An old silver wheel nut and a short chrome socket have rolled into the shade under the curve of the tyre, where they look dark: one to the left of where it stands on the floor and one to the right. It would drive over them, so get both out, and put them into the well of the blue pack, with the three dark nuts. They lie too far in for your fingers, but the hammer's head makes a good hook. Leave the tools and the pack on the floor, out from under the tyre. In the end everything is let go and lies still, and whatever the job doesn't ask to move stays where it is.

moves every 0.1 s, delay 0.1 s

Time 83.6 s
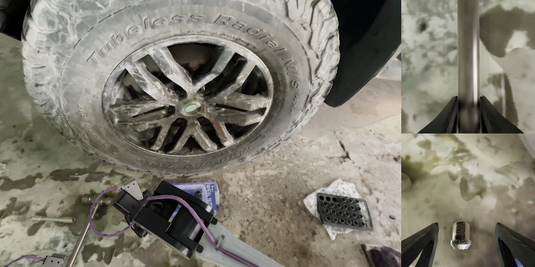C554 R440712321465575556585500553058 L391715258505590544599502485021

R500516496501501500500 L515504500499505497490
R500516496 L514504499499504497490
R500516495 L513503498498503497490
R501517495 L509502497498501498490
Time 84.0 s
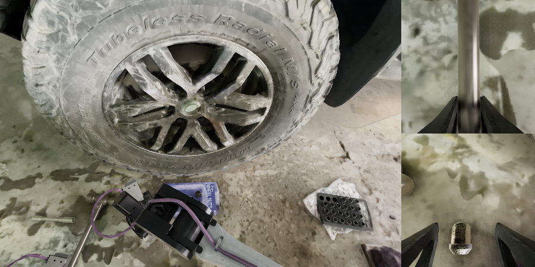C554 R439714321464574556585500553058 L394716259508589545598501481021

R502516494 L504501497
R502513494 L502500496
R502511494 L501500496
R502509495 L501501496
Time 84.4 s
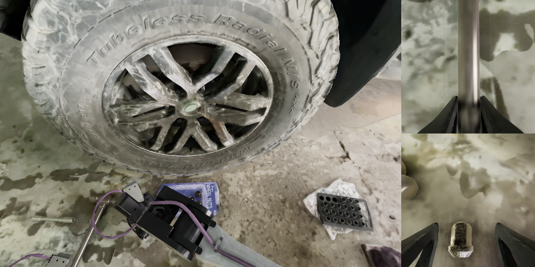C554 R439716321464574556585500553058 L395716259509589545598500480021

R502509495 L500501497
R502510495 L498501497
R503509495 L498501497
R503506497 L498501497
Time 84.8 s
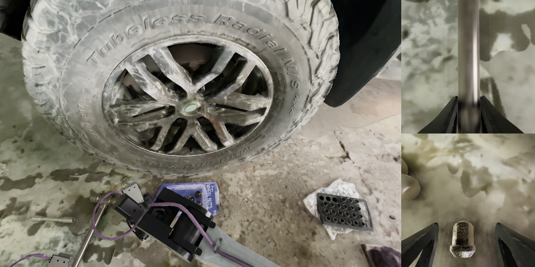C554 R439717320464574557585500553058 L395716259509589544598500480021

R502503499 L498501498
R503503500 L498501498
R503503499 L498501498
R503503499 L498501498
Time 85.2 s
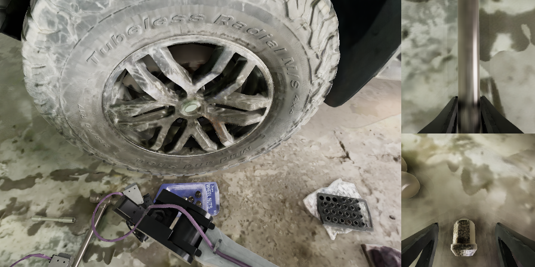C554 R439717320465574557585500553058 L395716259509589544598500480021

R503503499 L498501498
R503503499 L498501498
R503503499 L498501498
R502503499 L498501498
R502502499 L498501499
R502502499 L498501499
R502503499499499499460 L492488502499500499540
R502502499499499499460 L486474506498500498540
R501501500500499500462 L484471506498500498536
R499498501500499500477 L487465506498499498507
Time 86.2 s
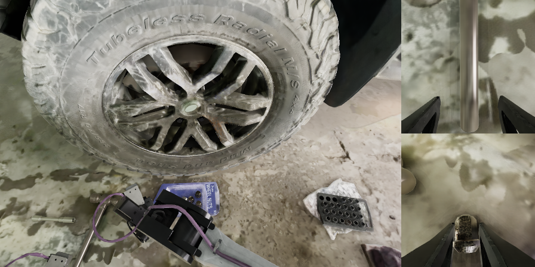C554 R440718319465574557585499553024 L393710261510589544598499480063

R499498500500499500477 L498463504498496496500
R499499500500499500477 L510459502498495494500
R499499500 L502459509499498497500
R499498500 L489462516499501501500
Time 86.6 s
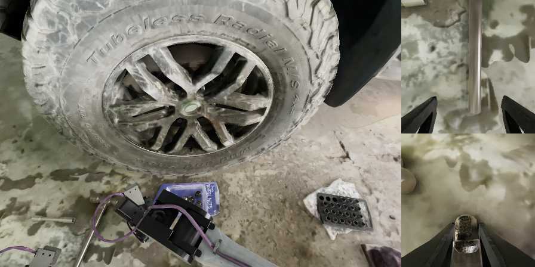C554 R440718319465574557585499553024 L394698262511589544598496483066

R498499499 L480463521500502504500
R498499499 L484474516500501503500
L492486507
L499496501
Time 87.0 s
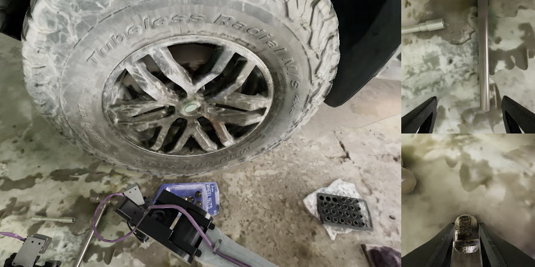C554 R440718319465574557585499553024 L388689268508589544598502479066

R491487505
R484475511
R482472512 L497499500
R480458510501497503490 L496499500
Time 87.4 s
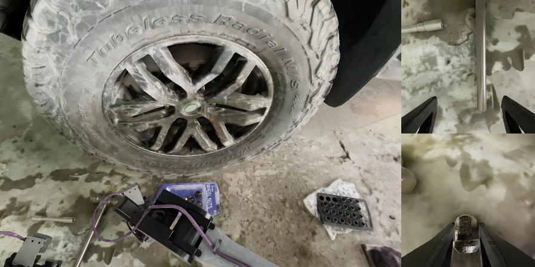C554 R440718319467576556585498553024 L390689267510589544598499480066

R478443509503495506490 L497499500
R475429510506494510490 L497499500
R469433516507496512490 L497499500
R465443520508498514490 L497499500
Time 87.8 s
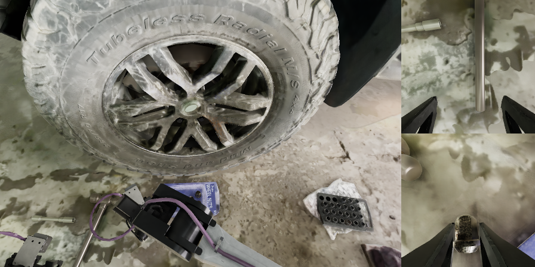C554 R441711316466579552581497558024 L390689267510589543598498480066

R477450516507491512490 L497499500
R493454509505484508490 L497499500
R508459509504480505490 L498500500
R508459515505479506490
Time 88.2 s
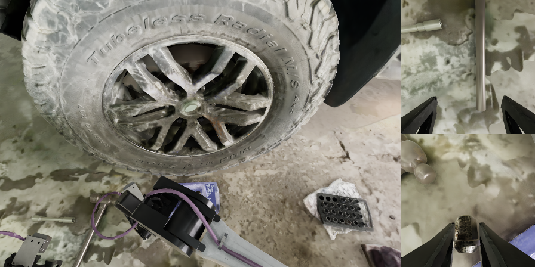C554 R447708315461580545575498567024 L390688267510589544598499480066

R504460518506480508490
R505463515505479507490
R508466513504477506490
R507468512504478506490
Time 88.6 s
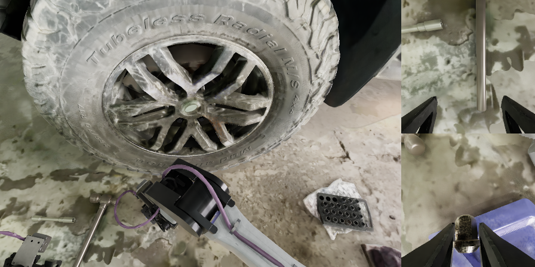C554 R459707315457583535562499578024 L389688267510589544598499480066

R510469514504478506490
R512471513504477506490
R512472512504478505490
R508482520505488506490
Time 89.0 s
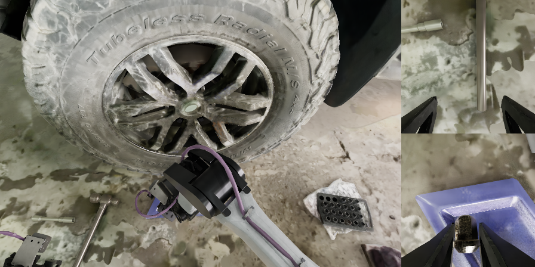C554 R471706315453585523547502588024 L389688267510589544598499480066

R502491525506497506490
R496494524506501506490
R491502518505501505490
R490509511503500504490
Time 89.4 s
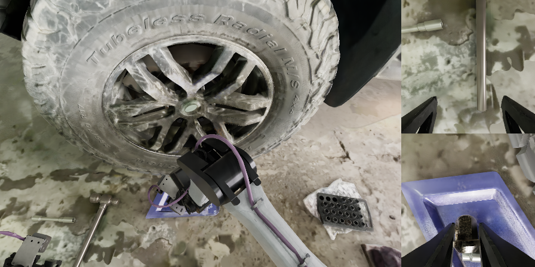C554 R474706320451584525546501589024 L389688267510589544598499480066

R491512508503500504490
R492507507503500504490
R491503509503500504490
R489500511503500504490
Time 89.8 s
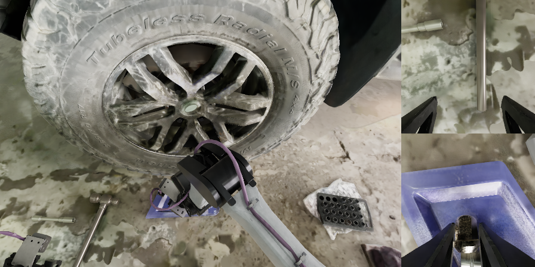C554 R476712319452585523546502589024 L389688267510589544598499480066

R487499513504500505490
R489501510503500504490
R491503508503500504490
R491503508503500504490
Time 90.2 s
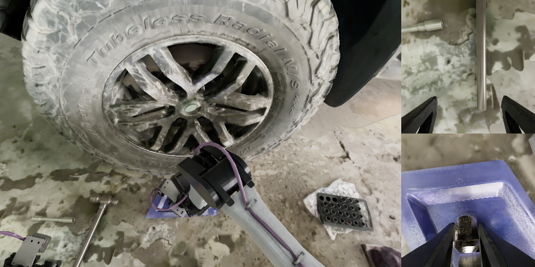C554 R475714319452584524546501589024 L389688267510590543598499480066

R491500509503500504490
R491498509503500504490
R492497507502500503490
R492496506502500503490
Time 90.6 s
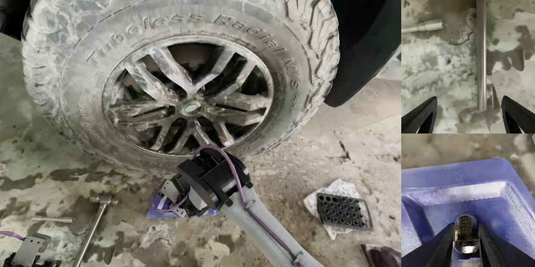C554 R474715320451584525546501589024 L389688267509590543598499480066

R493496506502500503490
R493496507502500503490
R493496506502500503490
R494496505501500503490
R496497503
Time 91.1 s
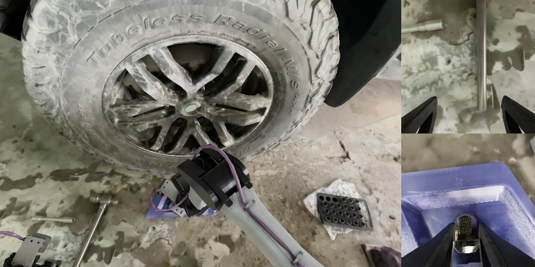C554 R473715321450583526546500589024 L389688267509590543598499480066

R497498502
R498499501
hold
hold
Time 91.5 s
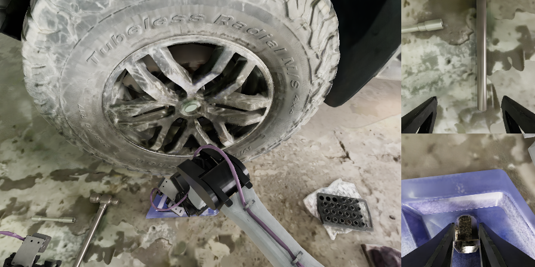C554 R472714322448582526546501589024 L389688267509590543598499480066

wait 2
R500500500500500500515
R500500500500500500515
R500500500500500499513
hold
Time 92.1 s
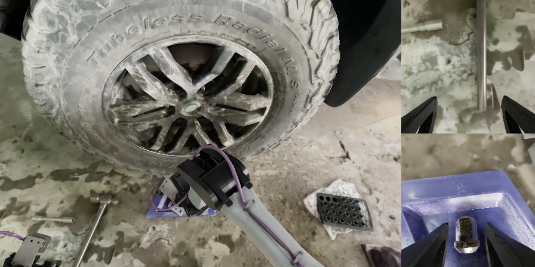C554 R472714322448581526546501589038 L389688267509590543598499480066

hold
R502501499
R499487502
R495473504
R496454502501500500500
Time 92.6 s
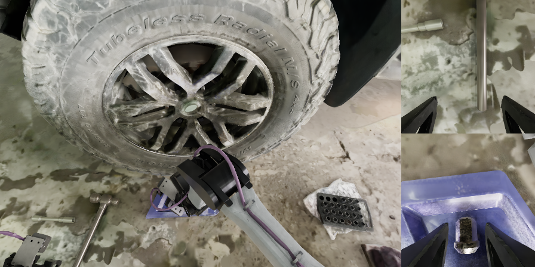C554 R473715321449583525546502589038 L389688267509590543598499480066

R494434503504500502500
R498428498505500503500
R504432490505500503500
R514443479503500502500
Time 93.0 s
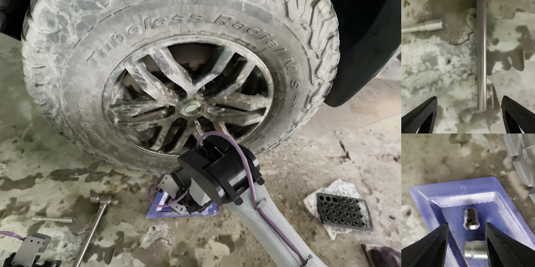C554 R475697318449582525546502589038 L389688267509590543598499480066

R520451471502500500500
R511464482
R500474497504500502500
R492482508505500503500
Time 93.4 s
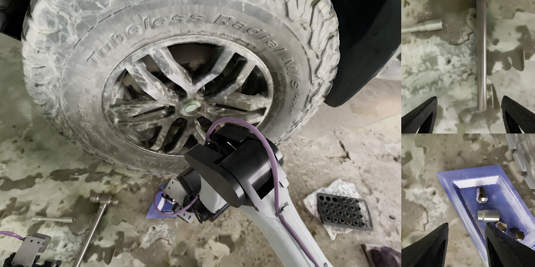C554 R481688309450584523546503589038 L389688267509590543598499480066

R494487508504501502500
R495487507504501502500
R495488507504500501500
R495488506503500501500
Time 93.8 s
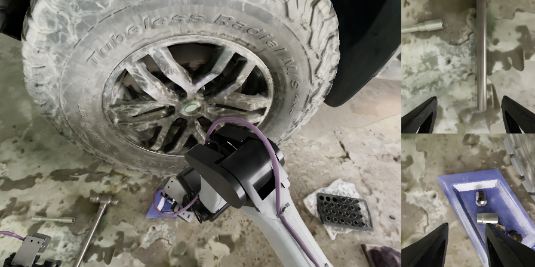C554 R481687310449583524546502589038 L389688267509590543598499480066

R496491504
R499496501
R501501498
R502503497
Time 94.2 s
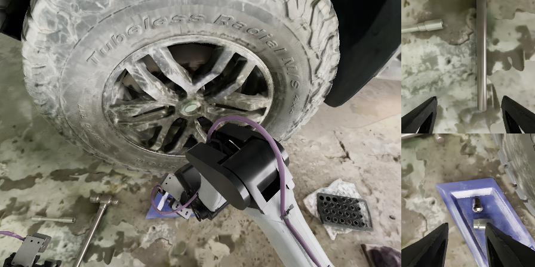C554 R479684311448582526546501589038 L389688267509590543598499480066

R502502498
R501502498
R501502499
R501502499
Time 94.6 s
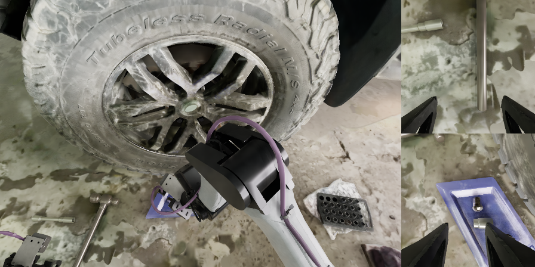C554 R479684311448582526546501589038 L389688267509590543598499480066

R501502499
R501502499
R501502499
hold
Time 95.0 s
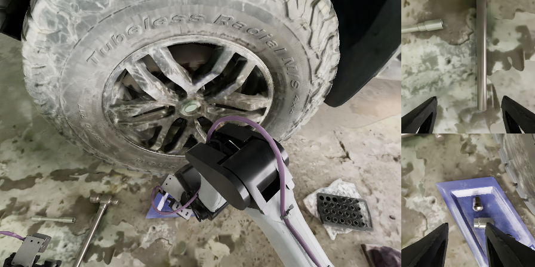C554 R480684311449582526546501589038 L389688267509590543598499480066

hold
hold
hold
hold
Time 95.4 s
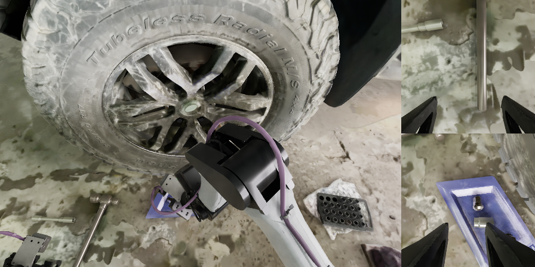C554 R480684311449582526546501589038 L389688267509590543598499480066

done
